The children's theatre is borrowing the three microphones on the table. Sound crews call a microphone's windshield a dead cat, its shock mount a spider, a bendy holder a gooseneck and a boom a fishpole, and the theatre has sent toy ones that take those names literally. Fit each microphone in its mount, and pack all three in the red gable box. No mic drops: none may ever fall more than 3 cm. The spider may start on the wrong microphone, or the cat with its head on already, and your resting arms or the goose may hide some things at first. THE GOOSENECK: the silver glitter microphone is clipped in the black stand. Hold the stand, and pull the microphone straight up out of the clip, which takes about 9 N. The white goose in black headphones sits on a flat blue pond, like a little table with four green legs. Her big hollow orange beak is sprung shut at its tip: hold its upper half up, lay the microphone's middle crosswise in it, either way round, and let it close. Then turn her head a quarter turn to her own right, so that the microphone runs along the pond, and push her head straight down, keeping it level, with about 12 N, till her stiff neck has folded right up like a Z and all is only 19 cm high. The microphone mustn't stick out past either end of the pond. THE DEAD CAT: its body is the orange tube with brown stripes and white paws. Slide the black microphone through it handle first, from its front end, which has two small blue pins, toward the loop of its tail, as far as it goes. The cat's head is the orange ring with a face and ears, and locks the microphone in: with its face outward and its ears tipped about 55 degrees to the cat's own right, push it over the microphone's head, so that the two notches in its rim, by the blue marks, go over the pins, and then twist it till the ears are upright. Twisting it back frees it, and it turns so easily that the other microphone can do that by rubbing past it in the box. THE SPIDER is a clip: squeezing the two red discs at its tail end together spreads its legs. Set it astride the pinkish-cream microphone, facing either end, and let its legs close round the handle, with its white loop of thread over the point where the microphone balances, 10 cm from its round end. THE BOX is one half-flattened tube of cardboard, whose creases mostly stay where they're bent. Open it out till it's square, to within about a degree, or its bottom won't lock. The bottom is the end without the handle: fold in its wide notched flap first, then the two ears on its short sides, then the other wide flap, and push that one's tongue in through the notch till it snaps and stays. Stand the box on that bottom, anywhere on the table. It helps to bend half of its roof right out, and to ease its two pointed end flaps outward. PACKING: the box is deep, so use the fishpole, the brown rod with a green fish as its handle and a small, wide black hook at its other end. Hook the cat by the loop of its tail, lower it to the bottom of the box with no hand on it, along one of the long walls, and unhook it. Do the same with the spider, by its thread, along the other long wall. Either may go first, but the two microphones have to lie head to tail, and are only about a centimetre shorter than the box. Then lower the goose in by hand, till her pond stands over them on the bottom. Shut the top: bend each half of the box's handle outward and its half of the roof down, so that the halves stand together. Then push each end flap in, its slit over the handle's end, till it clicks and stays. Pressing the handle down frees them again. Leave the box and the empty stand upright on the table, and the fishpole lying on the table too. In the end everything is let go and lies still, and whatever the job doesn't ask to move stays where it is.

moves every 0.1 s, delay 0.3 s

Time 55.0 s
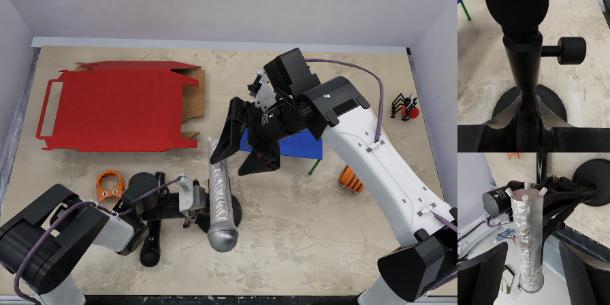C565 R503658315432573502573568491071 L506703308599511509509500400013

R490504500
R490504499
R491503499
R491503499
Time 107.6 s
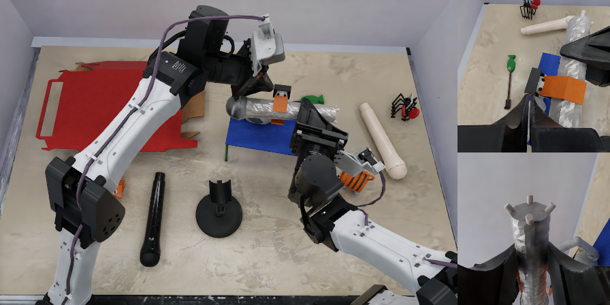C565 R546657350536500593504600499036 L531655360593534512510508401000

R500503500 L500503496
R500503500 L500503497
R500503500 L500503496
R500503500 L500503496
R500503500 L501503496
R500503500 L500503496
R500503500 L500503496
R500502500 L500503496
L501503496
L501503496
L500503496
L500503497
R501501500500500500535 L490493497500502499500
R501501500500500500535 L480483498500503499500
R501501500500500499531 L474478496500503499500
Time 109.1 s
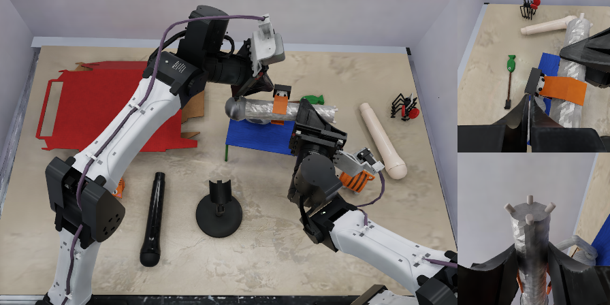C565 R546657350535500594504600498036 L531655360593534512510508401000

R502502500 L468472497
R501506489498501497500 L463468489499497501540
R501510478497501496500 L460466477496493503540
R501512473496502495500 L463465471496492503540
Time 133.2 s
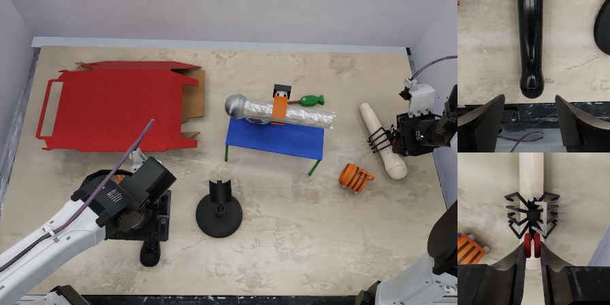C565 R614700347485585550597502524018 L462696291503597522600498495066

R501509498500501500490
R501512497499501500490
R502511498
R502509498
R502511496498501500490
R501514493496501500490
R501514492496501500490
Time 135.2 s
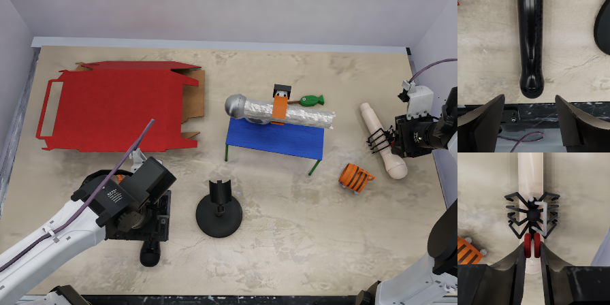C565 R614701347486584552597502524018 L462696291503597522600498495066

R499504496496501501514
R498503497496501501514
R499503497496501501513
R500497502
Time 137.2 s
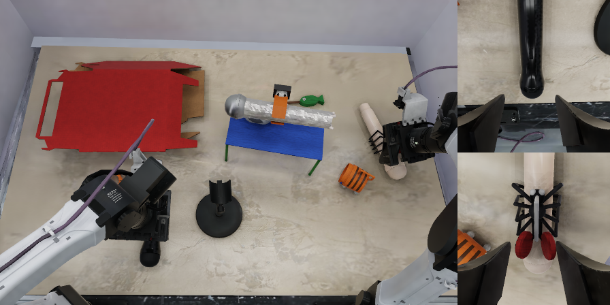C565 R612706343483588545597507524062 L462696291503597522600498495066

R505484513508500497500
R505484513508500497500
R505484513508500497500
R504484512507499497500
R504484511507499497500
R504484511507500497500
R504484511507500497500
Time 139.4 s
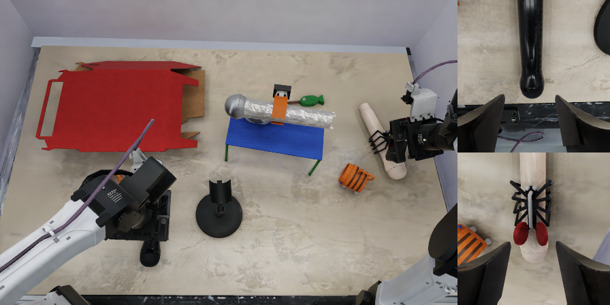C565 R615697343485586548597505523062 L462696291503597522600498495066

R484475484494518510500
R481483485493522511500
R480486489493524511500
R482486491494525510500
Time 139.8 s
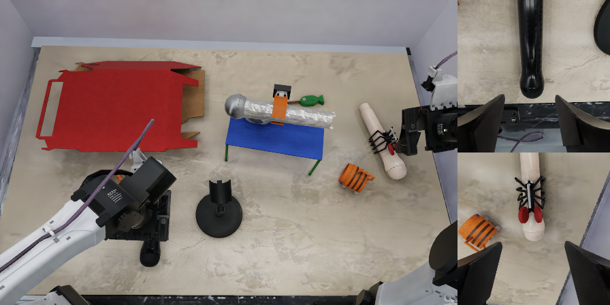C565 R615684340486586549598507516086 L462696291503597522600498495066

R481485493494525509500
R481486493494526509500
R482488492494526509500
R482489491494527509500
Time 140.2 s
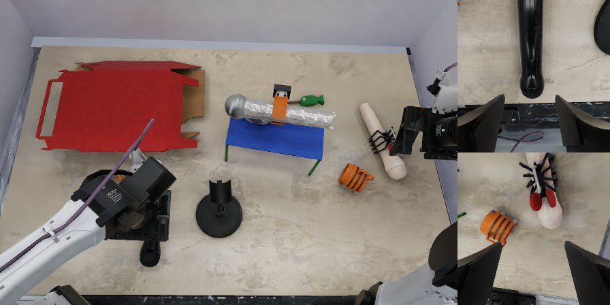C565 R610684336486590542598519493086 L462696291503597522600498495066

R482492490493527508500
R481493490492527508500
R481495490492527508500
R482496491492527508500
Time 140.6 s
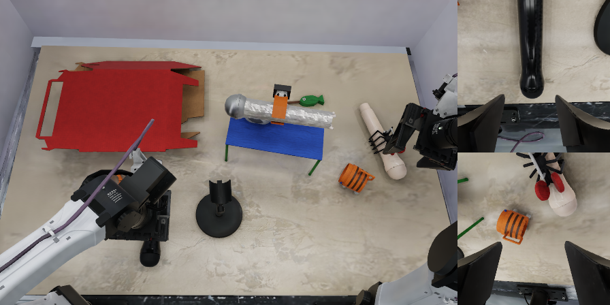C565 R606684333487592537591526468086 L462696291503597522600498495066

R483497491492528507500
R484496491492528507500
R484496492492528506500
R485497492492528506500
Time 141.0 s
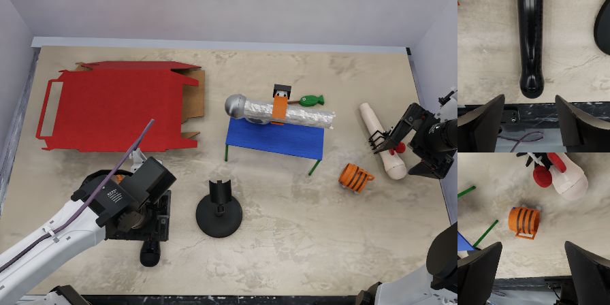C565 R602684331488594532578529444086 L462696291503597522600498495066

R485497492492528505500
R486498492492528505500
R486499492492528504500
R487499493492528504500
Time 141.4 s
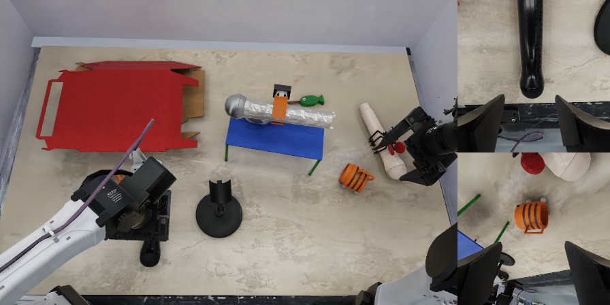C565 R598684330489596526559527424086 L462696291503597522600498495066

R488500493492528503500
R489501493492529503500
R489501492492529503500
R490502492492529502500
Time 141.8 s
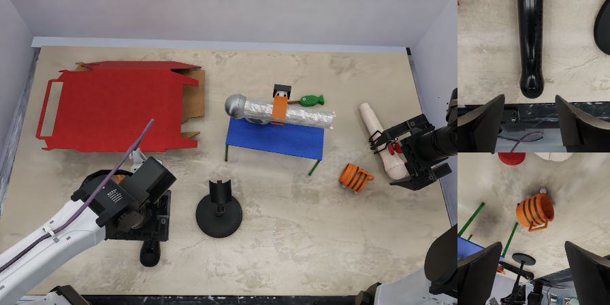C565 R595685328490597520536523409086 L462696291503597522600498495066

R491502493492529502500
R492503493491529501500
R493504493491529501500
R494506492491529500500
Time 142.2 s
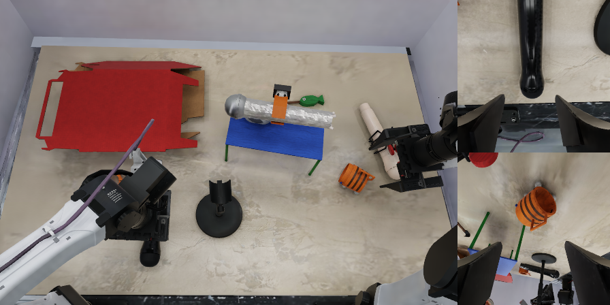C565 R592687327491598515510516402086 L462696291503597522600498495066

R494507491491529500500
R496507493493528499500
R497506495494527499500
R498504497496521498500
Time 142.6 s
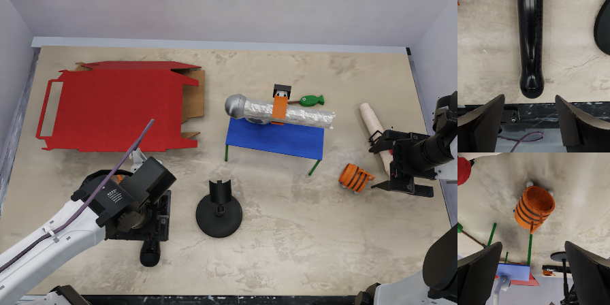C565 R591689327492599508484507402086 L462696291503597522600498495066

R499504499497519498500
R500505500498517498500
R500506500498517498500
R500505500499514498500
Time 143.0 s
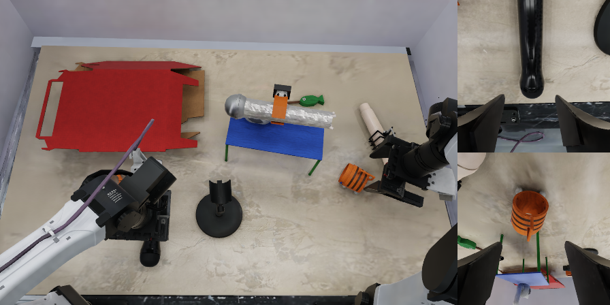C565 R590692325492600502461499408086 L462696291503597522600498495066

R500502500500509498500
R500499500500505498500
R500497499501503498500
R499497499
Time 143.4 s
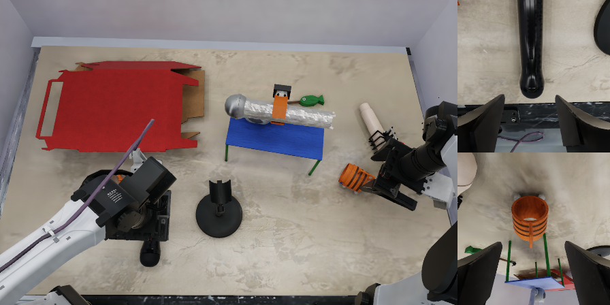C565 R590694326492600500448496414086 L462696291503597522600498495066

R499497499
R499497498
R499497498
R499497498
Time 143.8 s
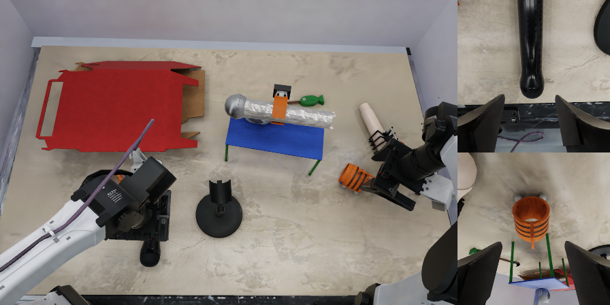C565 R590695326492600501446496416086 L462696291503597522600498495066

R499497498
R499497498
R499497498
R499498498
R499499498
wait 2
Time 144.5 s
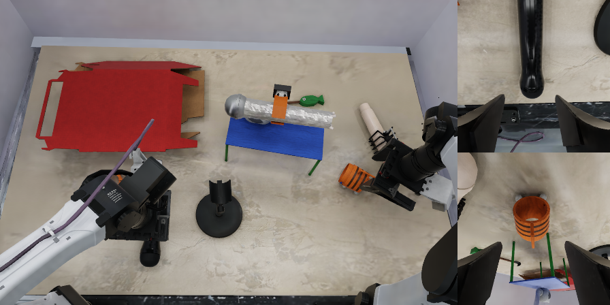C565 R590694326493600501445497416086 L462696291503597522600498495066

hold
hold
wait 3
R496514503 L500514501
R493527506499499500500 L501528503
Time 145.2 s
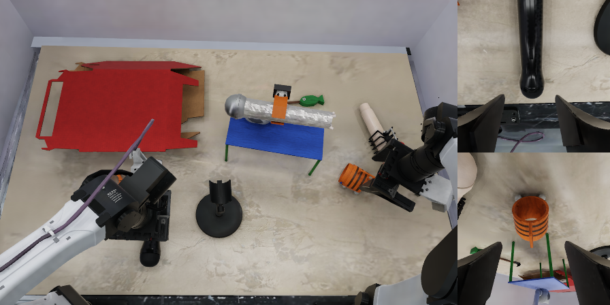C565 R590694326494600502445498416086 L462696291503597522600498495066

R491532507 L500534503
R493532510 L500535503
R497530511 L502531505
R499522509 L502522505
R499520507 L501521504
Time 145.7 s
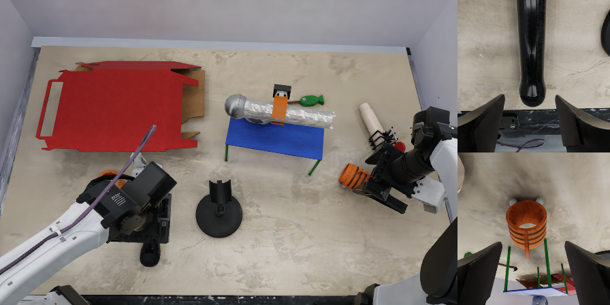C565 R588700326494600501446497416086 L461702290503598522600498495066

R499519506 L501519503
R498517504 L500517501
R498518503 L499517499
R498516503 L499515499
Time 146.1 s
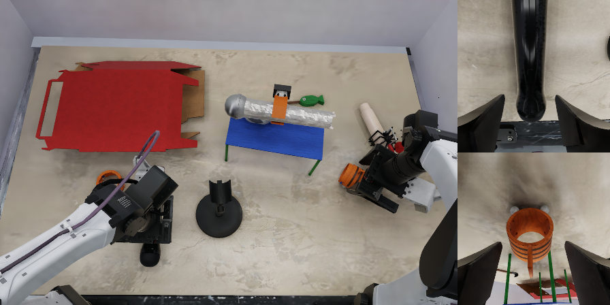C565 R587705328494600502446498416086 L462708292504597523600497496066

R498516502 L498516499
R499515501 L497515498498501502500
R499513501 L497512498498501502500
R500510501 L498509499
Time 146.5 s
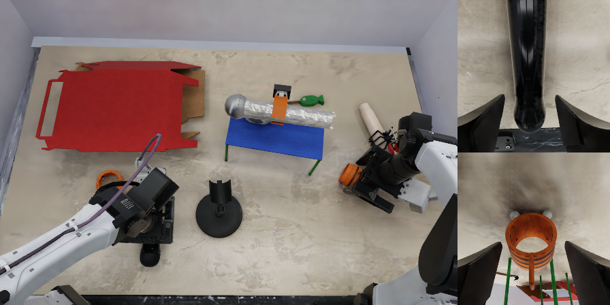C565 R586709329494600502446499416086 L462711292504597524600497496066

R500508500 L497507498
R500507499 L497507497498501502500
R501504499498499500460 L497504497498501502460
R503501499498499500460 L499501497498501502460
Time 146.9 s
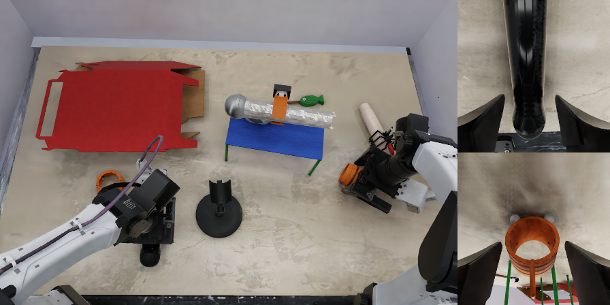C565 R586710329495600503446499416086 L462713292504597524600497496066

R503501499498499500465 L499501497499501502463
R502501499498499501482 L499502497498501502474
R502501500499499501482 L499502497498501502474
R502501501499499501482 L499502497498501502474
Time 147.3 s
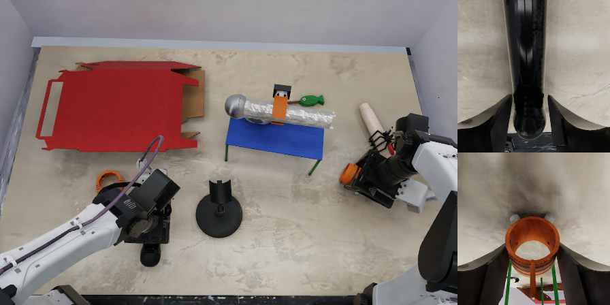C565 R586710329495600503446500416060 L463713292504597524600497496045

R502501500 L499502497
R502501500 L499501497
R502501500 L499501497
R502501500 L498501497
R502501500 L498501497
L498501497
L499501497
L499501497
L498501497
L498501497
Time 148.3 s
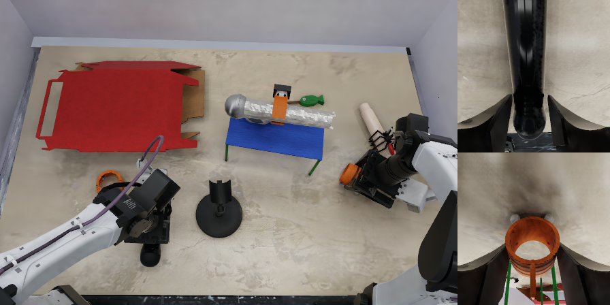C565 R586710329495600503447500415060 L463713292504597524600497496045

L498501497
L498501497
L498501497
L498501497
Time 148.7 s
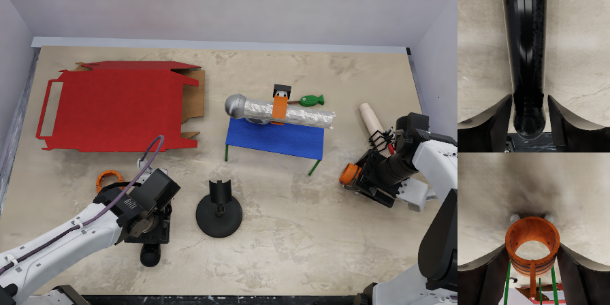C565 R586710329495600502447499415060 L463713292504597523600497496045

L498501497
L498501497
L498501497
L498501497
L498501497
L498501498
L498501498
L499501499
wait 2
R500484501 L500484498
R500467501 L501466498500500500490
R493460495502497501490 L507461486500501498490
R486459488504493502490 L515461477501501494490
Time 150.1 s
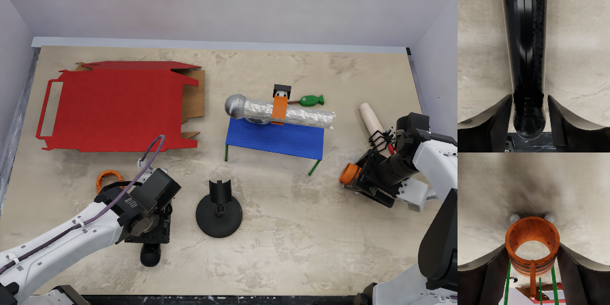C565 R586710329494600502447498415060 L462713292503597523600498496045

R479463479505490504490 L518466467500500492490
R475464477508488504490 L519471462498499491490
R473467477510487505490 L522474462497497490490
R471471477511485505490 L524475460497497488490
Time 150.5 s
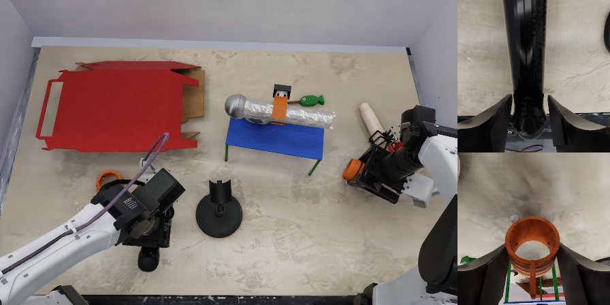C565 R586703329494600503448499414060 L464705287503598520600499491045

R475477483509487505490 L520479470497496489490
R475477485510487505490 L521476472497496488490
R475477483510486505490 L523474471496497487490
R472474480512485505490 L526471466495498486490
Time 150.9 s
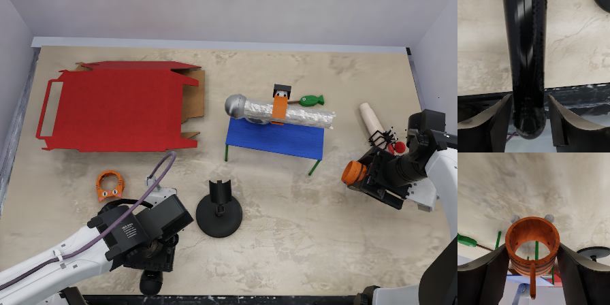C565 R581694324491599510456505410060 L468699275507598517599495487045

R475476484511487504490 L523474472496498486490
R474476484511487504490 L522473472495497486490
R474477484511486505490 L522471471494498486490
R472476481511485505490 L525467465493500484490
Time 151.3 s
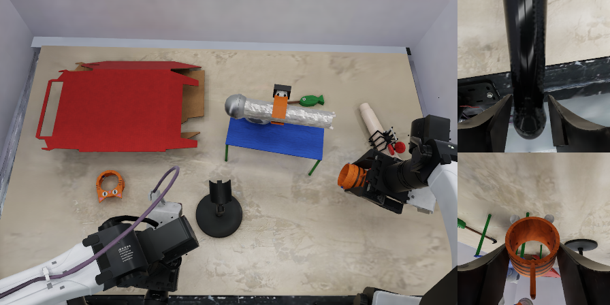C565 R576689320486597518464511407060 L473694265514598513598488485045

R476479484510487504490 L523471472494499485490
R475478484511486504490 L523469473494498484490
R474478483511486505490 L523467472493499484490
R472476481512485505490 L527462468492500482490
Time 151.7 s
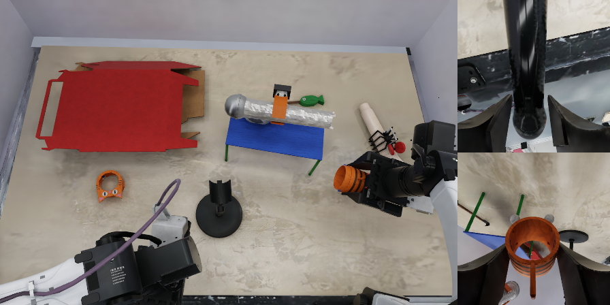C565 R572683317482595525472519406060 L477689256521597508597480483045

R476479483511487505490 L524466473493500483490
R476477483511486505490 L524463474492500482490
R475478483511486505490 L525461474491500481490
R473475482512485505490 L529454470490502479490
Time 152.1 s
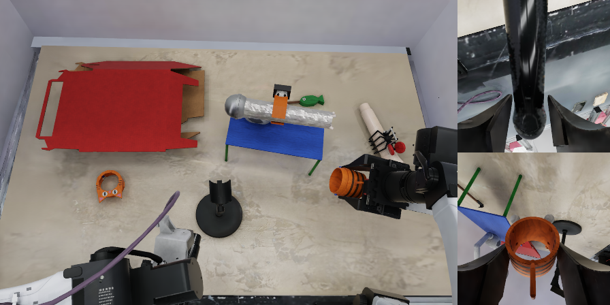C565 R567677314477592532480528406060 L482682248530595504594471482045

R475477484512486504490 L527458474491502480490
R472469482515484505490 L530450472488503476490
R469461480518482506490 L532441469486504473490
R463453477522479507490 L535429468484507468490
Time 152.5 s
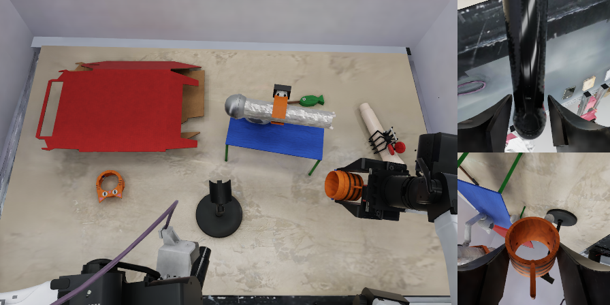C565 R563671311471588537488535407060 L486675241539592498590462481045

R470460482519482506490 L529438474487506472490
R469456481520482506490 L528435477486506471490
R469456481521481506490 L524433484487507470490
R464451478523478507490 L525424487486509466490
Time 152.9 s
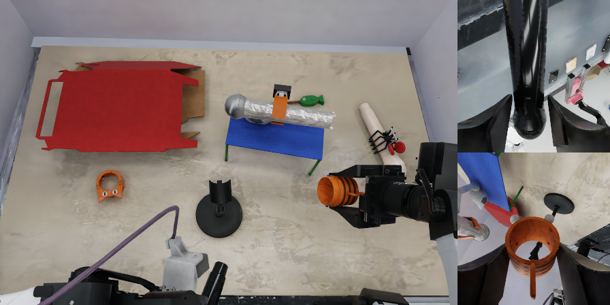C565 R556664305463582543498546411060 L492664234552585487583447481045

R462444476527477508490 L523415495486511463490
R471454482522482506490 L517429498489509468490
R471453484523482507490 L513429500490511468490
R470452483523482508490 L508430507490514468490
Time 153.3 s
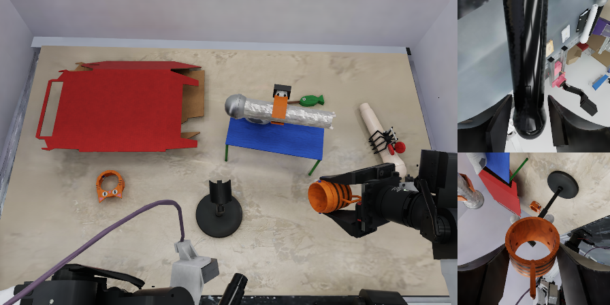C565 R549655300453574548508558419060 L497653230564573477572432484045

R465446479526480509490 L506423518489515466490
R469451480523482508490 L502431521491514468490
R477458485520487507490 L497446513494514474490
R484466490516491506490 L491461504497514480490
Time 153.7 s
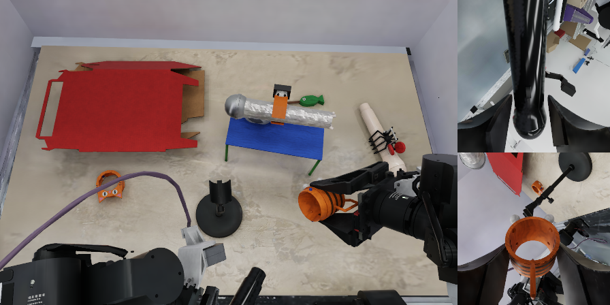C565 R541646295442565550516569429060 L500639234575558468558419491045

R487472493513493505490 L490467502498513483490
R488475494512493505490 L490470502499511485490
R490476495512494505490 L491474501500509486490
R491476495512495504490 L492476500500508487490
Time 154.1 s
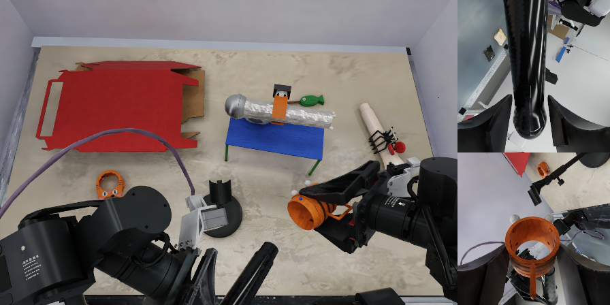C565 R536639291435557550522577440060 L501629242581543461545411496045

R491476495512495504490 L492477500500508488490
R491476494511495504490 L492477501500507488490
R492476495512496504490 L493478501500507488490
R494477496511497504490 L493480498501506489490
